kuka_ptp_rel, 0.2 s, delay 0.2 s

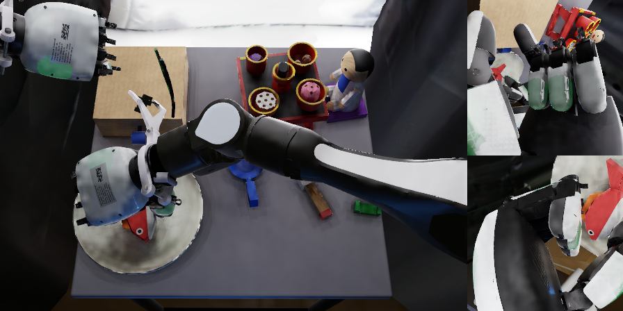R joints -17 -103 89 -116 39 15, 356 143 39, -51 -8 -86, 16 -99 -1, 49, tips 36 107 76, 38 32 83, 11 74 12, 24 73 -4, 37 72 -19. L joints 10 -72 116 111 -79 14, 561 223 129, -8 0 -100, 0 -100 0, 27, tips 50 -100 60, 49 -48 63, 29 -76 1, 46 -71 -7, 57 -73 -27. Camera 149 0 702, 41 0 -91, 0 -100 0

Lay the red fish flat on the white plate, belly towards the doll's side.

R: PTP_REL {A1 -0.66, A2 -0.48, A3 0.75, A4 0.73, A5 -0.12, A6 -1.21}
R: GRIP(33.2)
L: GRIP(32.1)
